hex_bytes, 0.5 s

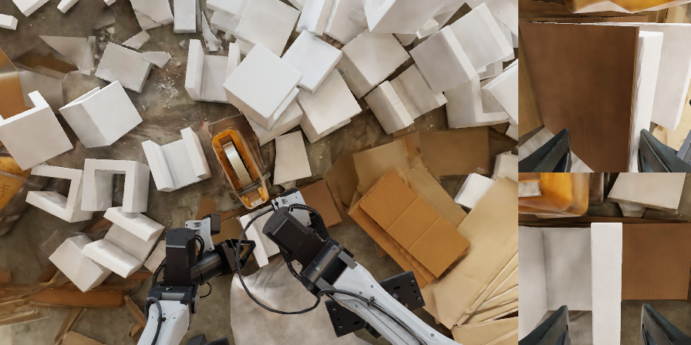R 76 822 -55, -13 97 23, 91 2 41, 49. L -36 858 -105, 69 66 29, 61 -75 26, 46. Camera 970, 0 100 8, 100 0 0

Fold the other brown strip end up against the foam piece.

863B2089C8F36F07DE7D98037F47FF80B80A805892
